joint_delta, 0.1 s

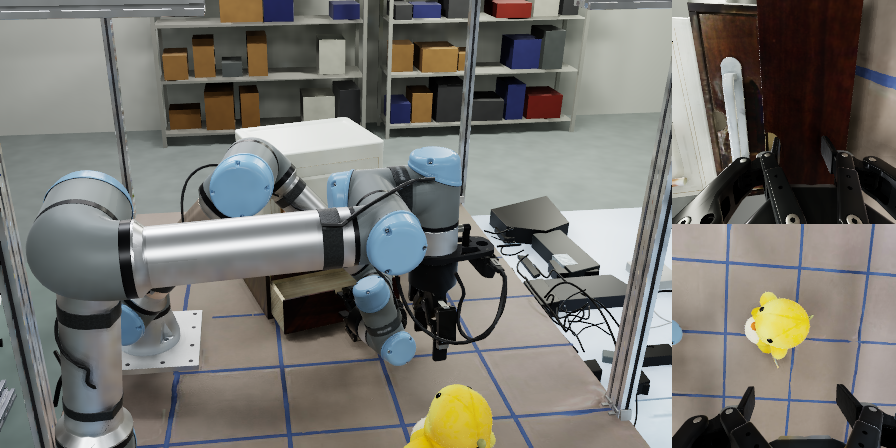R joints 93 -85 83 -90 -91 -2, 535 -220 344, 1 -2 -100, 7 -100 2, 87. L joints -100 -131 -95 -113 152 -72, 481 385 71, -25 95 -18, 5 -17 -98, 50. Camera 256 -1149 988, 12 90 -41, 99 -13 0

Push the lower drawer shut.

R500500500500500500501 L496496505496495497499
